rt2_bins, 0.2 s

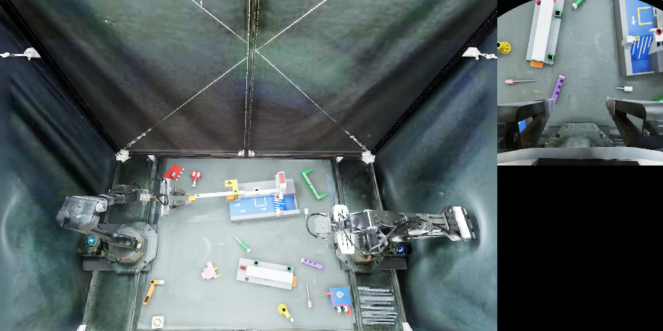R -1 -271 254, 2 29 -96, 100 0 2, 62. L 176 237 114, 6 -96 -28, 100 6 -1, 20. Camera -204 28 1219, 43 -3 -90, -1 -100 3

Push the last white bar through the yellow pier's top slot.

0 128 128 128 128 128 128 0 128 125 128 128 128 128 255
